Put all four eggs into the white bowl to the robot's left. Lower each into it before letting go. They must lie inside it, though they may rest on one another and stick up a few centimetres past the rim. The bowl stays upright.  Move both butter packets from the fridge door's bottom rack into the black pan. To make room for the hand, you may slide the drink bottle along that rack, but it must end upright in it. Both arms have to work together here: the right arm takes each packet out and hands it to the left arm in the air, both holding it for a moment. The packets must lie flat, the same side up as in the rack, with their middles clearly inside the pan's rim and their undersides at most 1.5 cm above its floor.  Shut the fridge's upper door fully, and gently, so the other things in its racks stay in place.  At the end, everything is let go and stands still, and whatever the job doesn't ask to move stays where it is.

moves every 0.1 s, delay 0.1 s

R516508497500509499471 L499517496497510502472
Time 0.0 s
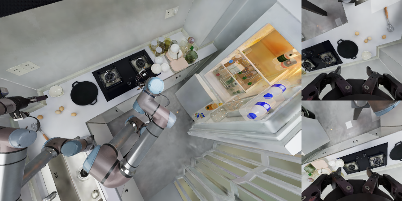C574 R512671331492588546402500482087 L329672296489587548402500478088

R533515494501518499471 L497535493495520504472
R559528489501533498471 L495563487491535507472
R580538484502545497490 L493586482487548510490
R596545480502553497487 L491602478485557512487
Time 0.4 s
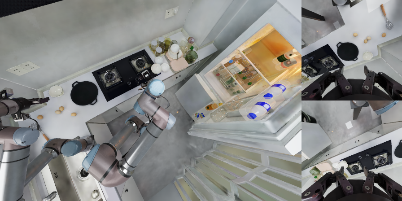C574 R521676330501588547400502500058 L329682294495589545400495498060

R605549478502558496500 L490612476484563513500
R609551476503561496500 L490617474483566513500
R611552475503562496500 L490619473483567513500
R612552474503563496500 L489620472482567513500
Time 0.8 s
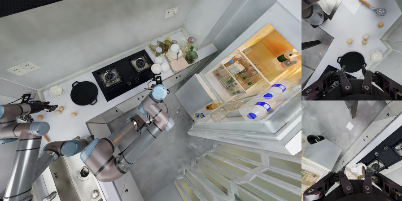C574 R544686326523587543409504541059 L327705289503594533410488543060

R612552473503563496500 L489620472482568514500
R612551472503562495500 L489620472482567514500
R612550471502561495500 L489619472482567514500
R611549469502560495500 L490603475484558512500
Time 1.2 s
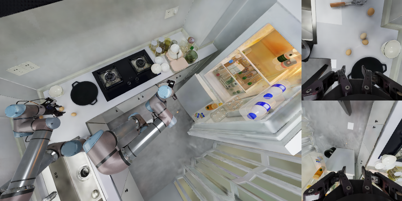C574 R571698320545585526442505581059 L324734283506599515449490586060

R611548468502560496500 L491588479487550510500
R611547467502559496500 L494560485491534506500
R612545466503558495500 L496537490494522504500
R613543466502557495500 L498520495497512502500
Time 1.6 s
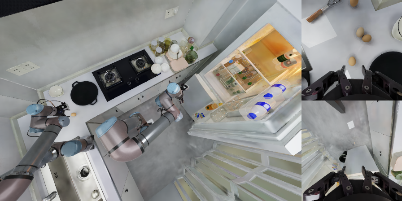C574 R601712312555584499495505600059 L322757277501600502493498600060

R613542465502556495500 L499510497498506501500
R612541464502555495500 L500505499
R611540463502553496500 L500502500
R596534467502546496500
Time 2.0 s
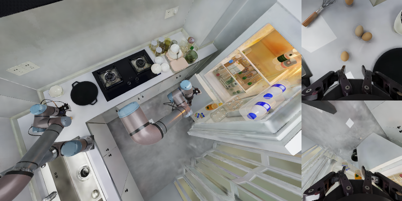C574 R625720305553582477535503593059 L321760276500600500497500600060

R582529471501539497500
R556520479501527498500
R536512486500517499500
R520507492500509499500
